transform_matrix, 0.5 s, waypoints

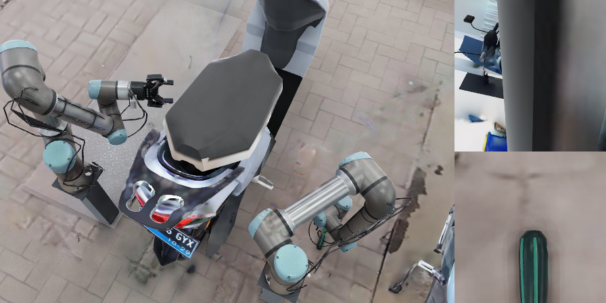R 389 -632 96, -20 0 -98, 1 100 0, 88. L 403 180 832, 48 -87 -13, -27 0 -96, 88. Camera -351 -410 2066, 43 20 -88, 42 -91 0
right matrix: -0.980 0.006 -0.199 0.389 0.005 1.000 0.004 -0.632 0.199 0.003 -0.980 0.096; gripper: 0.088
left matrix: -0.838 -0.267 0.477 0.403 -0.496 0.003 -0.869 0.180 0.230 -0.964 -0.135 0.832; gripper: 0.088

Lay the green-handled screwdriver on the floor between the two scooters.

right matrix: -0.980 0.006 -0.200 0.389 0.005 1.000 0.005 -0.632 0.200 0.004 -0.980 0.106; gripper: 0.087
left matrix: -0.839 -0.264 0.476 0.402 -0.495 0.004 -0.869 0.186 0.228 -0.965 -0.134 0.842
